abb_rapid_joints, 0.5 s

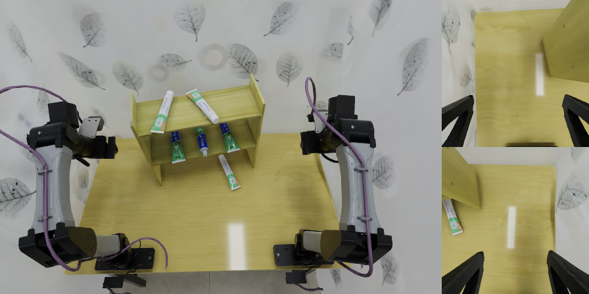R joints -8 73 90 -78 -6 -9, 274 -330 304, 48 4 -87, 5 -100 -2, 60. L joints 12 75 91 -79 6 12, 280 356 297, 46 0 -89, -2 -100 -1, 90. Camera -183 -42 959, 57 1 -82, -2 -100 -2
T_ROB_R: MoveAbsJ [-7.8,72.6,89.5,-78.4,-5.8,-8.8], vmax, fine, tool0;
T_ROB_R: g_MoveTo 60.4;
T_ROB_L: MoveAbsJ [12.1,75.4,90.9,-78.7,5.6,11.9], vmax, fine, tool0;
T_ROB_L: g_MoveTo 89.6;

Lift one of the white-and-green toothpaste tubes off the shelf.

T_ROB_R: MoveAbsJ [10.7,71.2,92.1,-71.9,0.0,3.2], vmax, fine, tool0;
T_ROB_R: g_MoveTo 60.0;
